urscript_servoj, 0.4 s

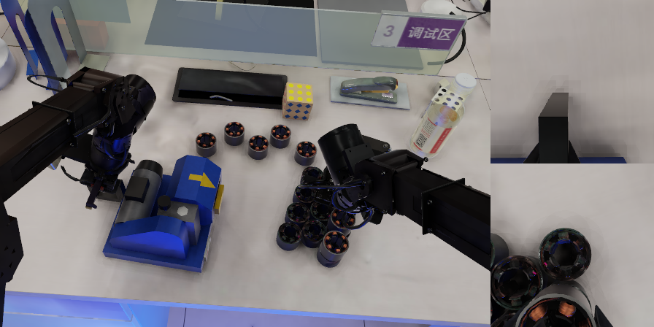R joints 19 99 66 -34 20 40, 384 -225 65, 42 -20 -88, -41 -91 1, 43. L joints -20 127 110 -74 -19 -99, 421 213 60, 6 31 -95, 98 -18 0, 14. Camera 3 -2 715, 58 -5 -82, -3 -100 4
servoj([0.3342, 1.7285, 1.1462, -0.5863, 0.3504, 0.6980]) # right
rq_move(129) # right
servoj([-0.3405, 2.2216, 1.9188, -1.2840, -0.3363, -1.7262]) # left
rq_move(214) # left

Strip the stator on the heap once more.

servoj([0.3349, 1.7297, 1.1448, -0.5781, 0.3725, 0.7042]) # right
rq_move(174) # right
servoj([-0.3522, 2.2218, 1.9146, -1.2851, -0.2790, -1.7174]) # left
rq_move(255) # left
